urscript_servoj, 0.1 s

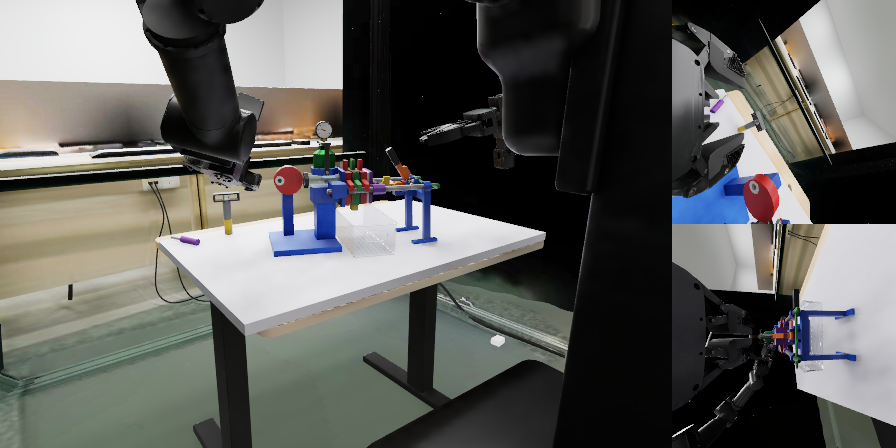R joints 71 -92 -32 -136 128 15 -8, 314 -73 235, 37 89 -27, -92 39 0, 7. L joints -35 86 -73 -109 50 -14 20, 514 358 160, 92 -23 -32, -34 -86 -39, 82. Camera -407 690 313, 79 -55 -26, -57 -82 0
servoj([1.2433, -1.6133, -0.5539, -2.3822, 2.2298, 0.2602, -0.1350]) # right
rq_move(233) # right
servoj([-0.6110, 1.5043, -1.2654, -1.9020, 0.8775, -0.2395, 0.3414]) # left
rq_move(2) # left

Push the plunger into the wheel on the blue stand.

rq_move(235) # right
servoj([-0.6566, 1.4565, -1.2247, -1.8740, 1.0704, -0.1367, 0.2592]) # left
